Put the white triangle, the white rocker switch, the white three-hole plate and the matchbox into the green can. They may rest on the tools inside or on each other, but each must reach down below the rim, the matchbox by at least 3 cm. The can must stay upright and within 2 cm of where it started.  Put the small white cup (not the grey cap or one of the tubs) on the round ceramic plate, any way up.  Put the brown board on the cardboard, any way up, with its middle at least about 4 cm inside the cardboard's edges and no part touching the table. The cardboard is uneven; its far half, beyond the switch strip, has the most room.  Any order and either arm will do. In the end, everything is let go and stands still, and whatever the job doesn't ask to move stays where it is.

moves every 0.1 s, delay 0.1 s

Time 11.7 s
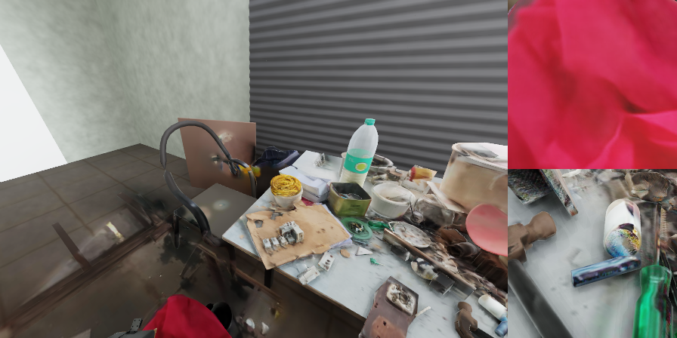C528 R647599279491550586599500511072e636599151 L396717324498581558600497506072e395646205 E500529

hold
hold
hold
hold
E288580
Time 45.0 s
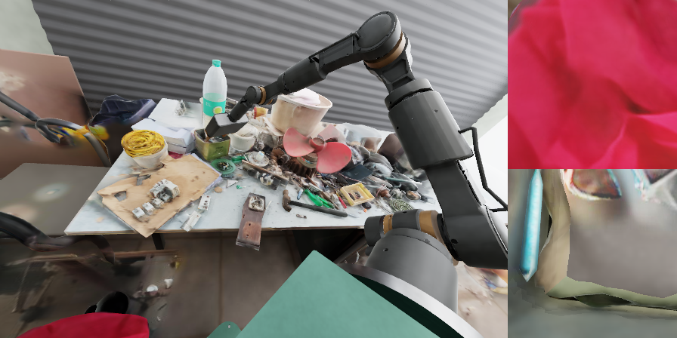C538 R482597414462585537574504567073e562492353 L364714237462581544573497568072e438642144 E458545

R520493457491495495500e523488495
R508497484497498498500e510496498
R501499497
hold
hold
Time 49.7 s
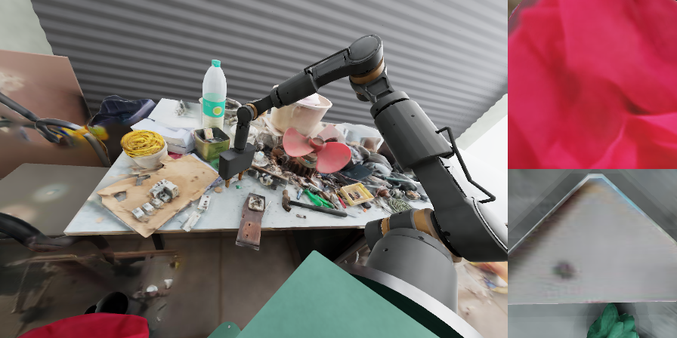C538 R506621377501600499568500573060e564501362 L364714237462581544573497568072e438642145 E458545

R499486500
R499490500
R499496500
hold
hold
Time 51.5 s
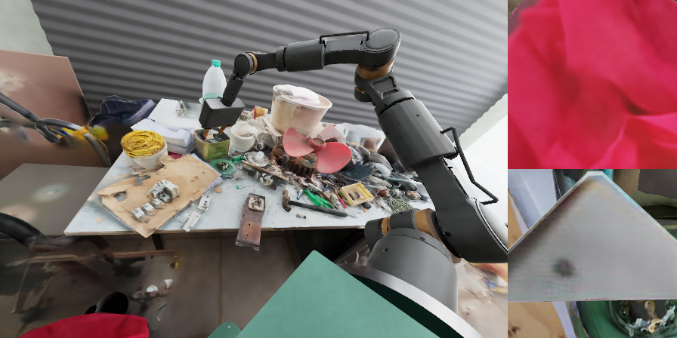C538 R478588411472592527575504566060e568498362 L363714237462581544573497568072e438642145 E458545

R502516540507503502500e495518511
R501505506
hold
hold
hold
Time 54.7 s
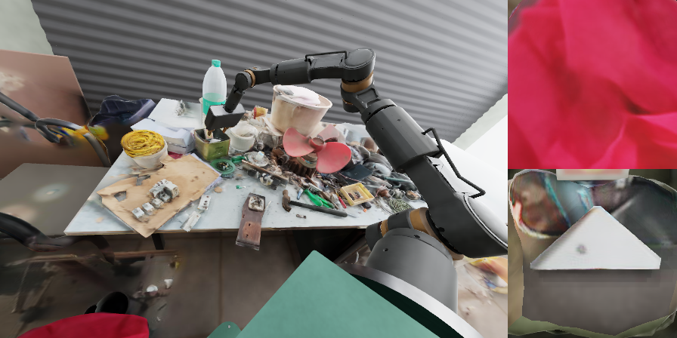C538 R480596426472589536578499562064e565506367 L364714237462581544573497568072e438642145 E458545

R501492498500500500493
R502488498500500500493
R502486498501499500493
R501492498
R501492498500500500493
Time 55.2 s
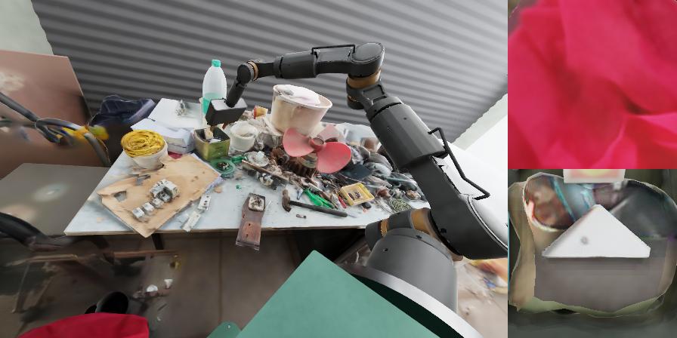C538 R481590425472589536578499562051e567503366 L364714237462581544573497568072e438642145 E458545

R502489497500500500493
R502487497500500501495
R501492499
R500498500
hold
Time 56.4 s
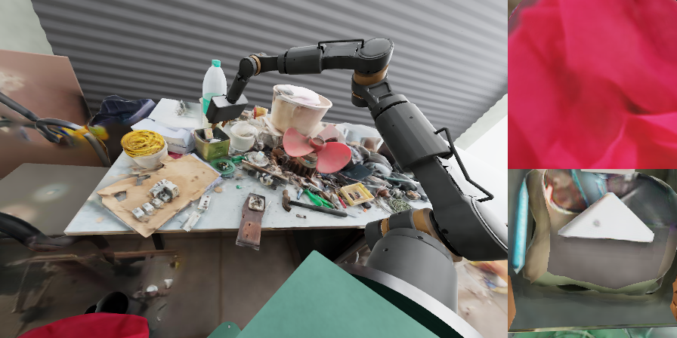C538 R481587420472590534572497569042e569501364 L364714237462581544574497568072e438642145 E458545

R489515466499480494500e494502500
R488516461499477493500e493503500
R489517457500475493500e492503500
R490518452499472493500e491503500
R492518449499471493500e490504500
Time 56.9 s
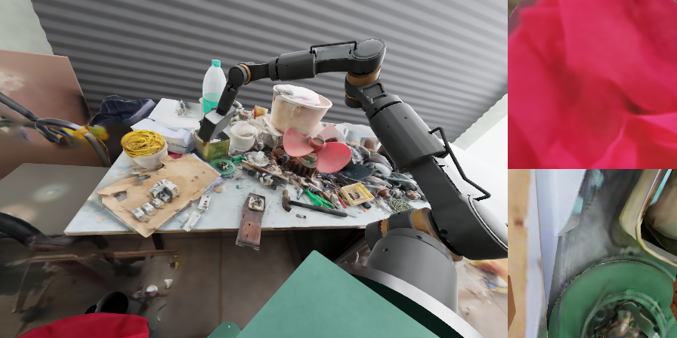C538 R475595399472594520535491593042e565503365 L364714237462581544574497568072e438642145 E458545

R493517447499470493500e490504500
R495516445498468494500e489505500
R496515445498467495500e490505500
R499514444498467496500e489505500
R502512446498469497500e491504499
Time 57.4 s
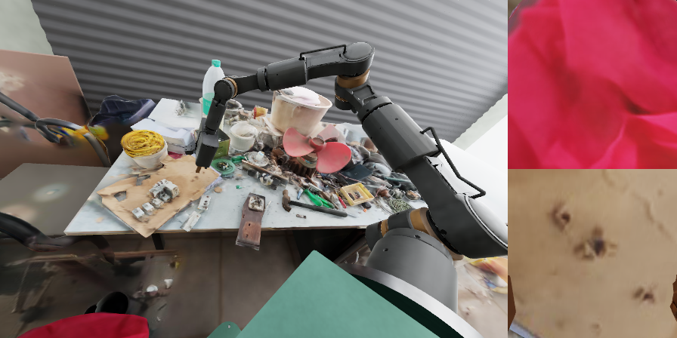C538 R471604370477597501473493596042e560505365 L364714237462581544574497568072e438642144 E458545

R504510448497470497500e491504499
R505508451497471498500e491504499
R506507455497472500500e492504500
R507505459497475500500e493504500
R508504464498478500500e493504499
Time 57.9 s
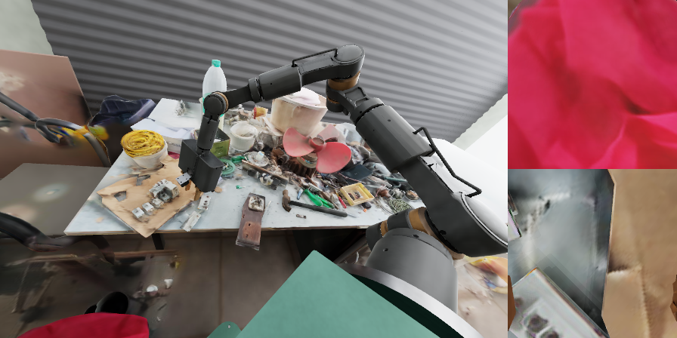C538 R473609343484597484426498567042e555507364 L364714237462581544574497568072e438642144 E458545

R507503469498481500500e494503499
R506502476498485500500e495502499
R504501483498489501500e497502500
R503500491499494500500e499501500
R501500497e499500500
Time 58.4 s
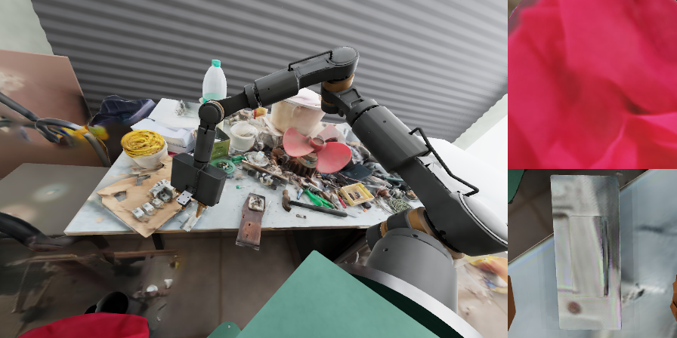C538 R477610330489597477409500542042e553508364 L364714237462581544574497568072e438642144 E458545

hold
hold
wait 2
R499506501
R499512502
R499512501
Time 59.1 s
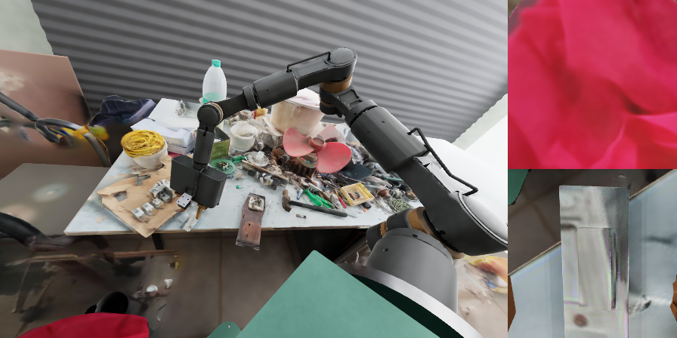C538 R476611329490597476409500541042e552509364 L364714237462581544574497568072e438642144 E458545

R500512501500499500500
R500513501
R500509501
R500507500
R499508500
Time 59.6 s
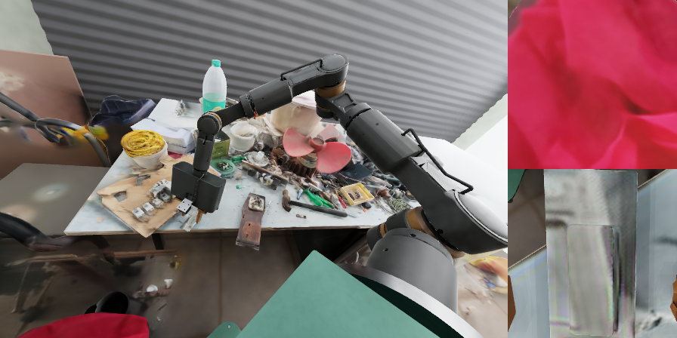C538 R476617330490597476409500541042e550513365 L364714237462581544574497568072e438642144 E458545

R500510500
R500510500
R500509500
R500509500
R500506500499499500495
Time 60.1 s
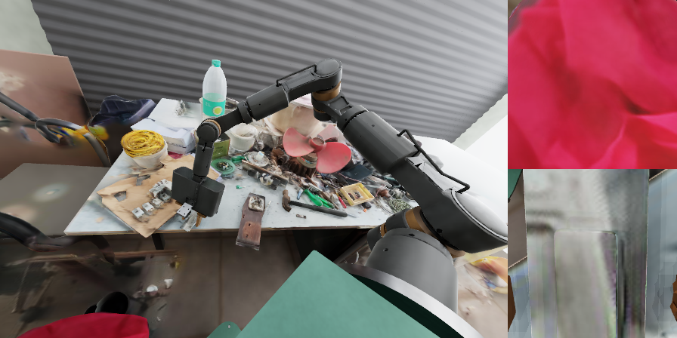C538 R476622330490597476409500541042e549515366 L364714237462581544574497568072e438642144 E458545

R500501500499499500495
R500500500500500500493
R500500500500500500493
R500500500500500500493
R500500500500500500493
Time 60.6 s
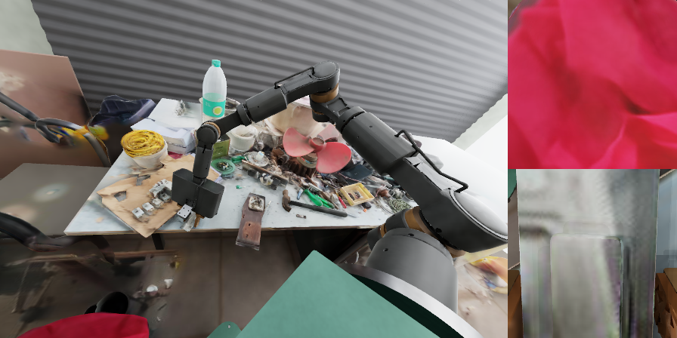C538 R476623329490597476408500539029e548516366 L364714237462581544574497568072e438642144 E458545

R500500500500500500493
R500500500500500500493
R500500500500500500495
R500500500500500500506
R500494500
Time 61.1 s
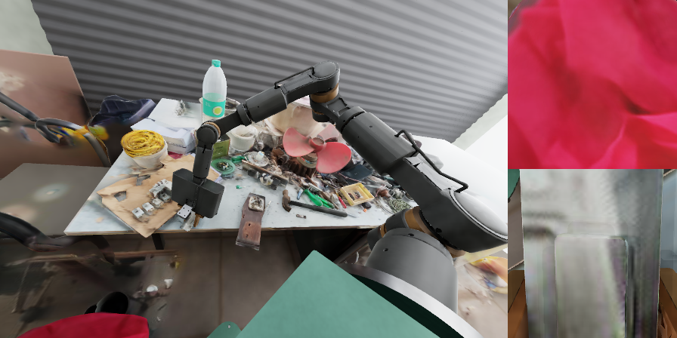C538 R476623329490597476408500539027e548516366 L364714237462581544574497568072e438642144 E458545

R500488500
R500487500
R499490500
R499490500
R500488500
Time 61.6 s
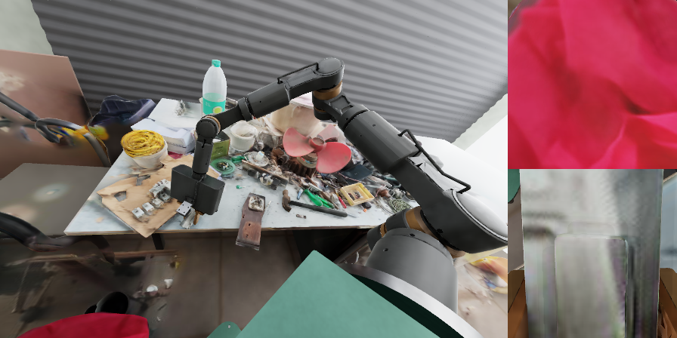C538 R476619329491597476408501539027e549514366 L364714237462581544574497568072e438642144 E458545

R500486500
R500490500
R499496500
hold
hold
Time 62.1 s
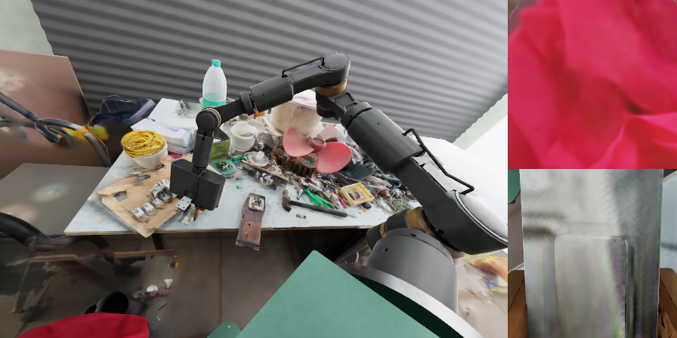C538 R476614329490597476408501539027e551512365 L364714237462581544574497568072e438642144 E458545

hold
R496497510501502501500e503498501
R487490538503506504500e510498503
R479480573505511507500e518498507
R479470601506515509500e523498508
R487461621508518511500e527498509
R502454629509519511500e530498509
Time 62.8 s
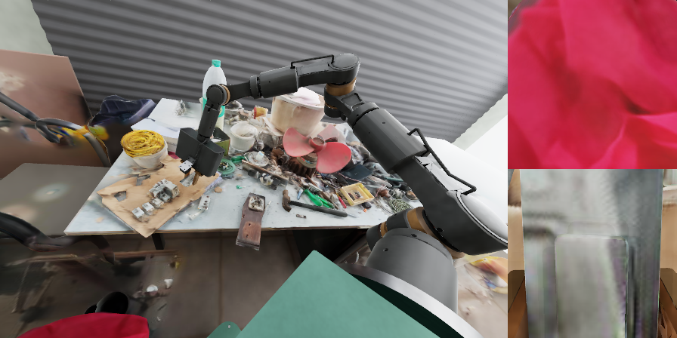C538 R468604364476596487417487554027e559511368 L364714237462581544574497568072e438642144 E458545

R517451625508519510500e529499507
R528455610507517509500e526499506
R530465582505513507500e521500504
R522478549503509504500e513500502
R509492518501503501500e505500501
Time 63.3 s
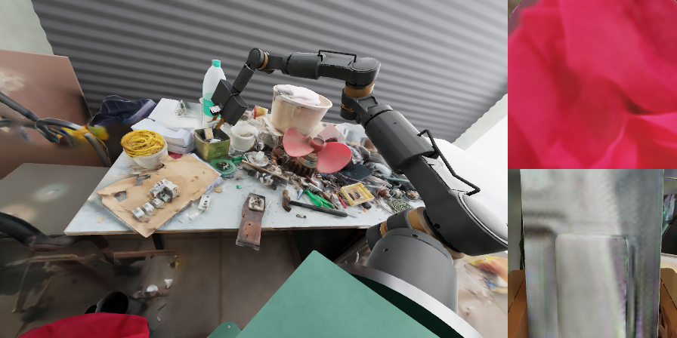C538 R480582420460591508440467573027e572510371 L364714237462581544574497568072e438642145 E458545

R501499503
hold
hold
hold
R497505502
R496510504
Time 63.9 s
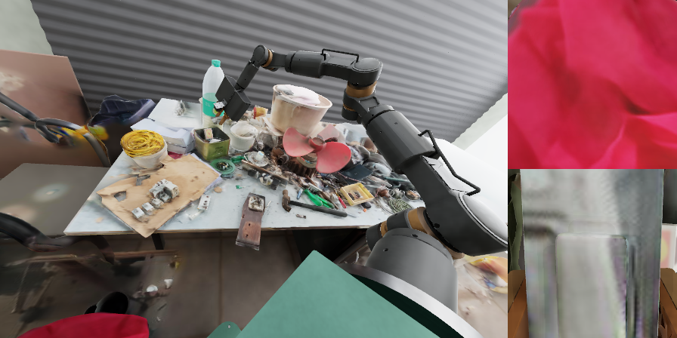C538 R481581423460591509441467574027e573510371 L364714237462581544574497568072e438642145 E458545

R495512505
R497507503
R497508503
R495511504501500501500
R495512505
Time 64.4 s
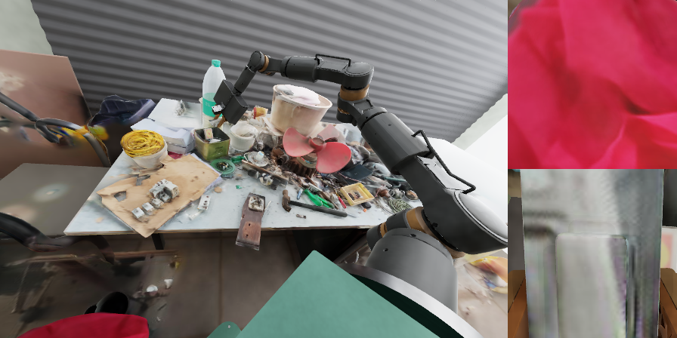C538 R479585425459591510441466573027e570513372 L364714237462581544574497568072e438642145 E458545

R498508503
R497508503e492501499
R495510504e490503499
R496513505
R498508503
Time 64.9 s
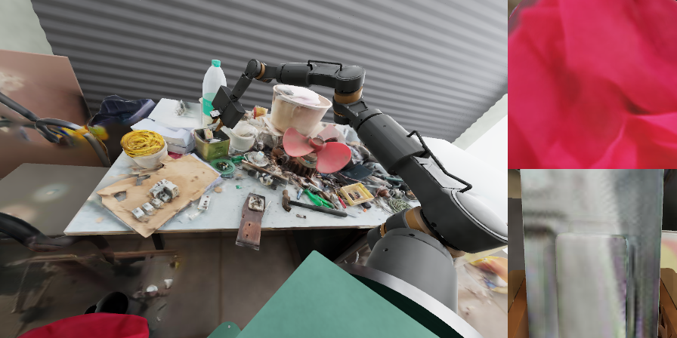C538 R477591427459591510441466573027e567516373 L364714237462581544574497568072e438642145 E458545

R497508503
R496511505
R495510505
R497508502
R498508501
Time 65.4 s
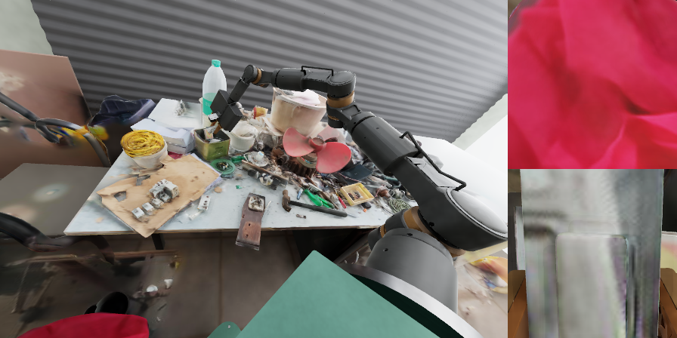C538 R476596430459591510441466573027e565520374 L364714237462581544573497568072e438642145 E458545

R498512502
R498509502
R499509501
R499512500
R500513499
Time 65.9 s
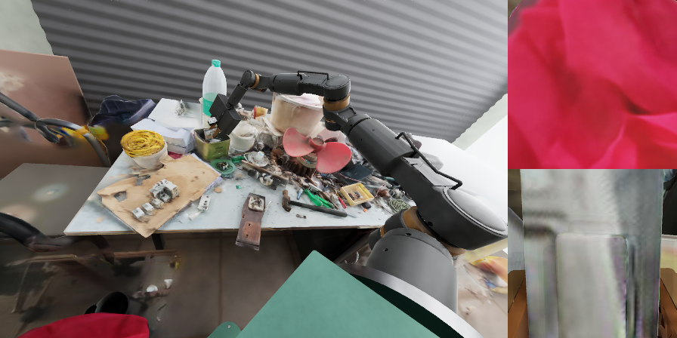C538 R475601431459591510441465573027e563522375 L364714237462581544573497568072e438642145 E458545

R500513499
R500508500500501500514
R500502500500501500511
R500500500500500500505
hold
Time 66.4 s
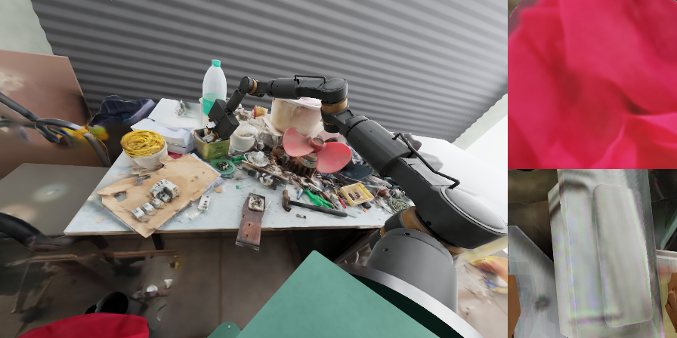C538 R474605430459591510441465573038e563524375 L364714237462581544573497568072e438642145 E458545

hold
hold
hold
R500494500
R500488500
R499486499
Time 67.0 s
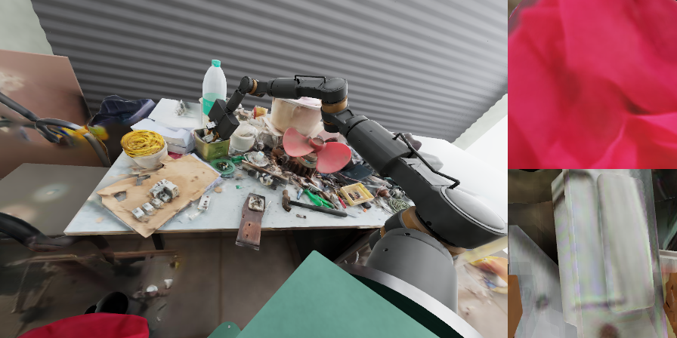C538 R474604430459591510441466573038e563524375 L364714237462581544573497568072e438642145 E458545

R499492500
R500492500500500500506
R501488498500500500506
R501485498
R501491499
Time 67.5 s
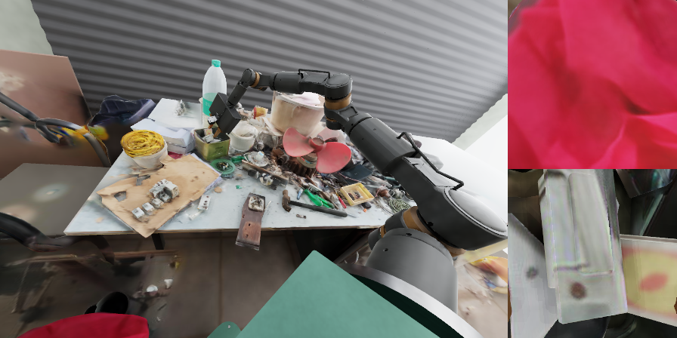C538 R475598430459591510442465574044e564521374 L364714237462581544574497568072e438642145 E458545

R502492498500500500514
R503489496500500500514
R503487496500500500506
R502492498
R502492498500500500514
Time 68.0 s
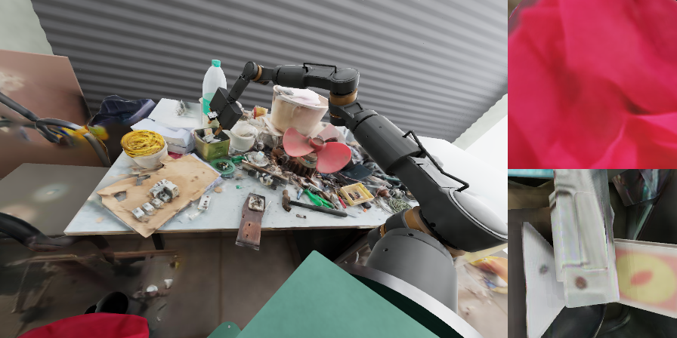C538 R475592428459591510441466573058e565517373 L364714237462581544574497568072e438642145 E458545

R503489496500500500514
R503487496500500500507
R501492498
R500498500
hold
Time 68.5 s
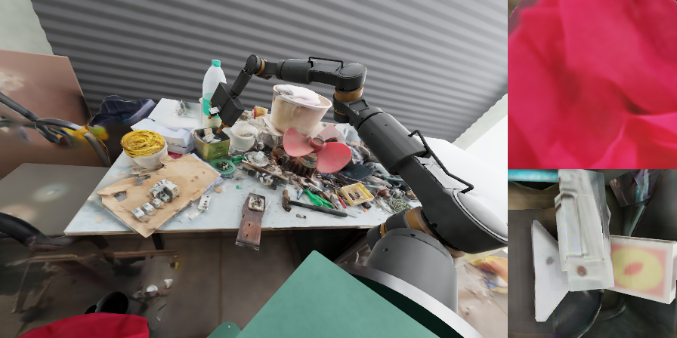C538 R476588426459591510441466573072e567514372 L364714237462581544574497568072e438642145 E458545

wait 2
R499500498e500499500
R498502494499501499500e499499500
R497504489497503499500e498499499
R495507483496504498500e497499499
R494509478495504497500e495499499
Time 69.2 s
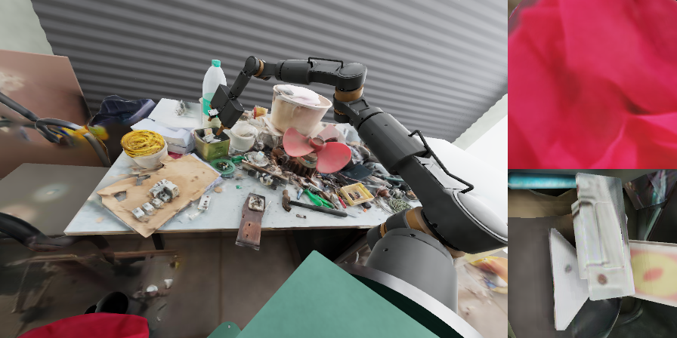C538 R477590424461592509444469577072e567514372 L364714237462581544574497568072e438642145 E458545

R493510473494505497500e494499498
R493511470494506496500e494498498
R493512466494507495500e493498497
R494513463494508495500e493498497
R495512461494508495500e493498497
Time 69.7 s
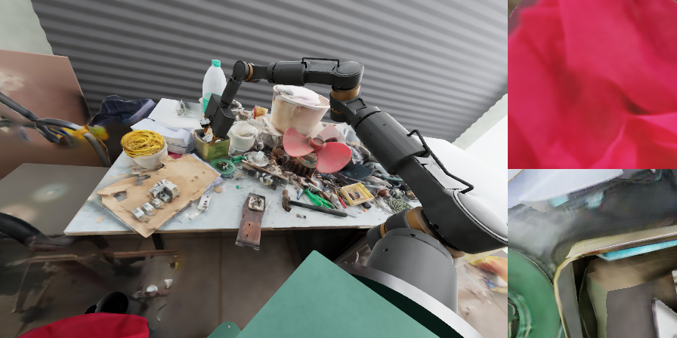C538 R473596408469595502453482586072e564514371 L364714237462581544574497568072e438642145 E458545

R497512460494508494500e492498497
R498513458494509493500e490498496
R499513459495510493500e490498496
R501512459496510494500e491498496
R503511460497510494500e492498496
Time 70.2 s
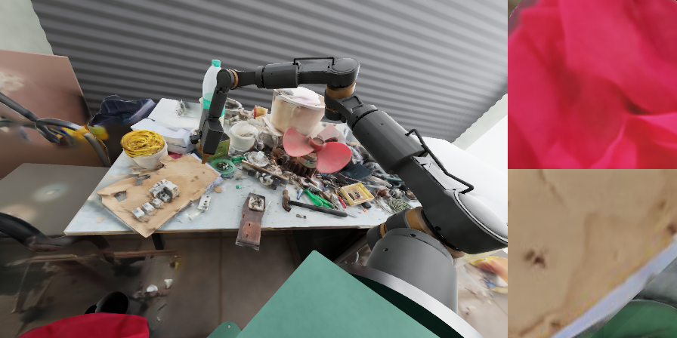C538 R472603386480598497469497595072e559513369 L364714237462581544574497568072e438642145 E458545

R504510462498509493500e490498496
R505509463499509493500e490499495
R506509465499509494500e491498496
R507508467499509495500e492498496
R507507470500508495500e493498496
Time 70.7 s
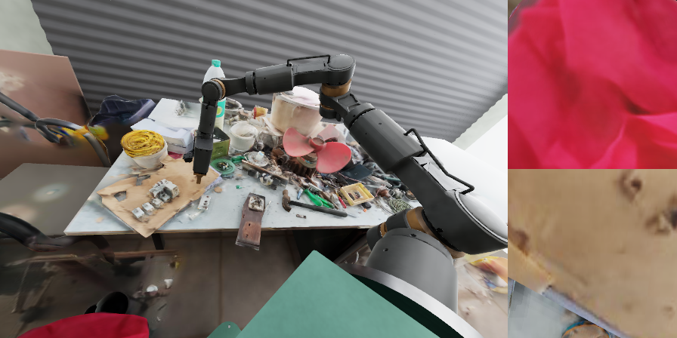C538 R475608365492600496488503599072e554512367 L364714237462581544574497568072e438642144 E458545

R507506473501507496500e493499496
R507505476501507496500e494499497
R507504480501506497500e494499497
R506503484501505498500e496499497
R505503487501504498500e496499498
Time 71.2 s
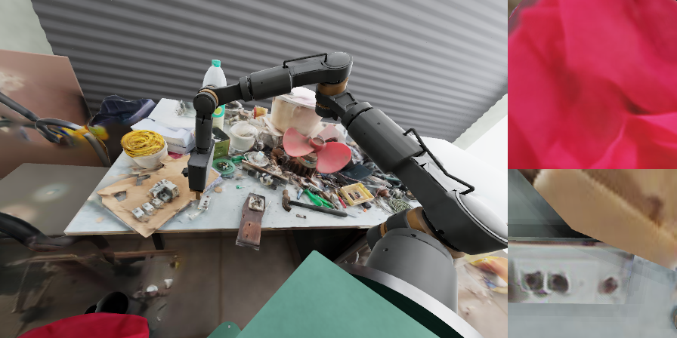C538 R479611353499600498502502600072e551511365 L364714237462581544574497568072e438642144 E458545

R503502490e496500498
R501501495501501499500e498500499
R500500498e498500499
R500500499
hold
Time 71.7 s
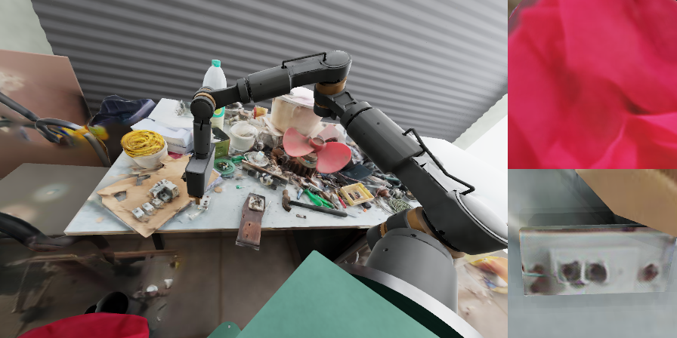C538 R480611349501600500506500600072e550510364 L364714237462581544574497568072e438642144 E458545

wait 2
R504504499504500500500
R508509498508499500500
R509509497509498500500
R505505498506499500500
R505506499506499499500
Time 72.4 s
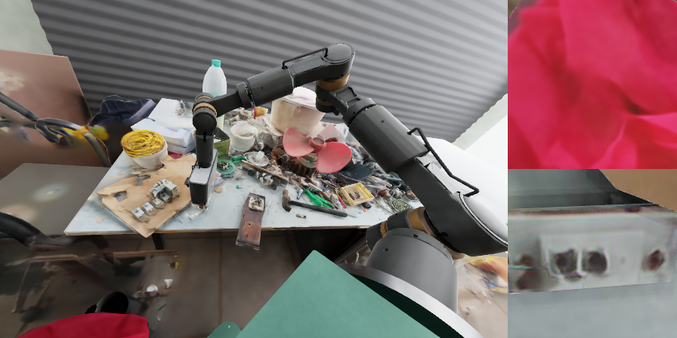C538 R483614348501599510505490599072e548507361 L364714237462581544574497568072e438642144 E458545

R507509498508499499500
R507510498508499500500
R504511499505500500500
R502512500
R501508504
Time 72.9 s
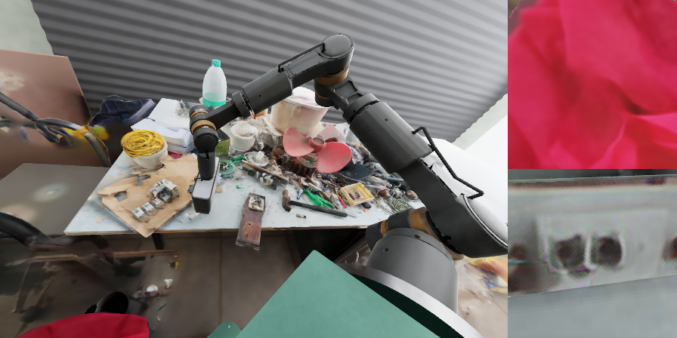C538 R486619348501598521504479598072e544505357 L364714237462581544574497568072e438642144 E458545

R501504506
R500505505494500500500
R500507504488499500500
R499508504486500501500
R500510502485501501500
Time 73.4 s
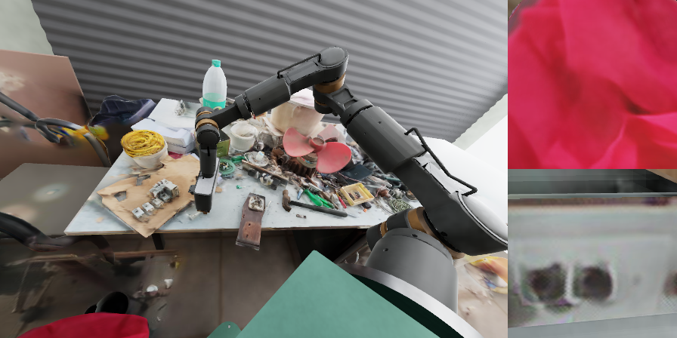C538 R485622350501599510502490599072e547510362 L364714237462581544574497568072e438642144 E458545

R501506502491501500495
R500502501498501500495
R500500500500500500493
R500500500500500500493
R500500500500500500493
